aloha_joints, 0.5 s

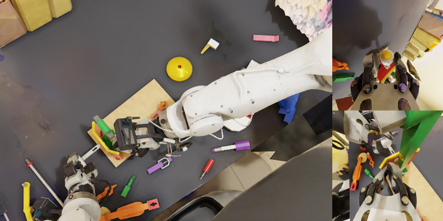R joints -6 -58 -30 -93 -13 -4 -6, 404 62 87, 25 86 -45, 94 -33 -10, 0. L joints 3 -41 34 -115 -108 -21 44, 432 164 76, 71 -19 -68, 70 7 71, 37. Camera 208 46 1001, 22 -15 -96, -56 -83 0
[0.055, -0.711, 0.602, -2.016, -1.883, -0.359, 0.765, 0.30, -0.097, -1.012, -0.523, -1.618, -0.224, -0.071, -0.104, 0.00]

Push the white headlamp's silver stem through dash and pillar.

[0.058, -0.733, 0.596, -2.009, -1.888, -0.358, 0.771, 0.00, -0.101, -1.015, -0.521, -1.616, -0.224, -0.069, -0.102, 0.00]
